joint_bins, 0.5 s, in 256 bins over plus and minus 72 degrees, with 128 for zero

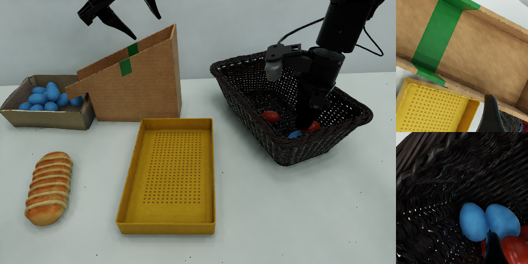R joints 9 144 -110 11 65 -70, 456 -171 73, -8 12 -99, 96 -27 -11, 39. L joints -12 136 -127 -21 63 -33, 546 120 222, 31 -40 -86, 37 -78 50, 49. Camera 29 13 416, 75 2 -66, 1 -100 -2

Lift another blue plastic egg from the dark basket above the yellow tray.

128 133 127 129 125 114 99 129 120 139 123 127 127 128
